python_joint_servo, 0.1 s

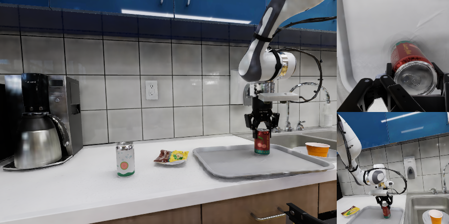R joints -11 10 0 -135 0 146 -7, 502 -99 81, 0 0 -100, 12 99 0, 58. Camera -71 427 234, 97 -22 -6, -22 -97 -3
arm.servo_j([-0.195, 0.181, 0.003, -2.356, -0.004, 2.544, -0.120])
arm.gripper.move(0.058)

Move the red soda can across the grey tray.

arm.servo_j([-0.200, 0.166, 0.005, -2.372, 0.004, 2.546, -0.126])
arm.gripper.move(0.018)
